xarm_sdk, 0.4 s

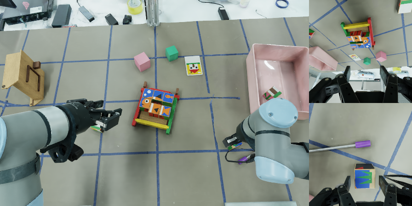R 341 -308 52, 0 0 -100, -35 94 0, 64. L 394 125 293, 50 -42 -76, 49 86 -15, 65. Camera 177 -20 801, 41 3 -91, -2 -100 -4
right.set_servo_cartesian([341.3, -307.6, 52.2, -179.9, 0.2, -159.4])
right.set_gripper_position(623)
left.set_servo_cartesian([394.5, 125.3, 293.5, -168.9, 39.6, 157.6])
left.set_gripper_position(632)

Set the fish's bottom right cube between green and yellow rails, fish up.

right.set_servo_cartesian([340.1, -307.5, 50.2, -180.0, 0.1, -159.5])
right.set_gripper_position(240)
left.set_gripper_position(629)
